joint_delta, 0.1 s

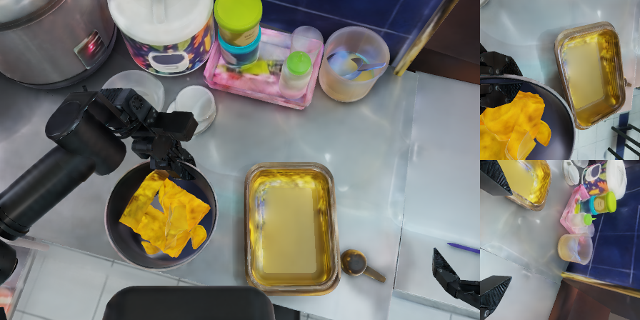R joints 35 -8 -60 -139 -4 41 74, 263 -447 304, 75 29 -60, 37 -93 0, 103. L joints -38 38 -47 -103 -11 33 -89, 379 85 193, -27 -45 -85, -95 27 15, 8. Camera 141 -48 1115, 29 2 -96, 8 -100 0

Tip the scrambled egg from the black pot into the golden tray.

L489506492497512502503492
